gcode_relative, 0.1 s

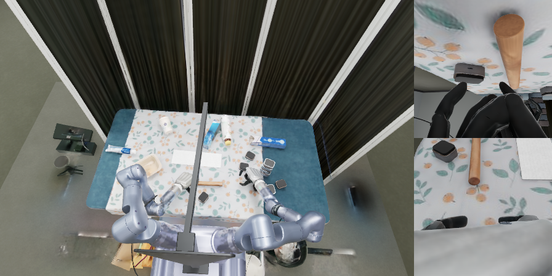R 370 -208 48, -6 76 -64, 100 4 -5, 44, tips -14 90 125, -25 126 141, -30 80 93, -38 85 71, -52 85 59. L 299 48 52, -20 -72 -66, 97 -25 -1, 43, tips 22 89 121, 42 127 137, 34 78 80, 43 82 63, 56 84 49. Camera -140 -34 1329, 52 3 -86, 7 -100 1

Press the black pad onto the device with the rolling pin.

T1 G91 G1 X0.0 Y0.0 Z0.0 A0.0 B0.0 C0.0 S42.2
T2 G91 G1 X3.7 Y3.8 Z0.9 A-1.3 B0.5 C2.0 S41.6
